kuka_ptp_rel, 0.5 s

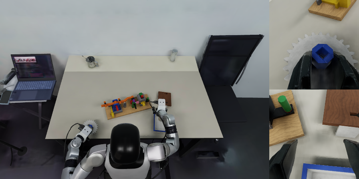R joints -29 -38 -2 -5 68 66 -33, 360 -213 66, 73 1 -69, -1 -100 -3, 63. L joints 38 44 24 -28 -17 3 -31, 209 245 77, 81 -31 -49, -53 -76 -39, 24. Camera -180 -18 1068, 57 -2 -82, 0 -100 2

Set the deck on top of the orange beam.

R: PTP_REL {A1 -13.14, A2 -2.62, A3 5.07, A4 23.81, A5 -4.60, A6 3.07, A7 5.33}
R: GRIP(64.3)
L: PTP_REL {A1 -6.63, A2 5.89, A3 -10.37, A4 -4.93, A5 14.47, A6 -1.69, A7 0.84}
L: GRIP(0.0)
